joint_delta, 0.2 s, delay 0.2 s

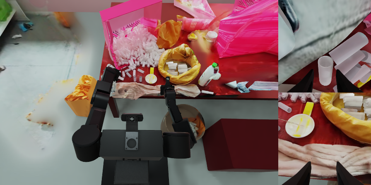R joints -17 22 18 -104 -20 -18 63, 501 -224 126, 76 6 -65, 8 -100 0, 38. L joints 59 -3 -18 25 75 51 -48, 646 152 27, 28 -37 -89, 81 -40 42, 33. Camera -144 -30 1198, 48 0 -88, 2 -100 0

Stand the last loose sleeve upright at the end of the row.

R500500500500500500500501 L508508504470504483504499
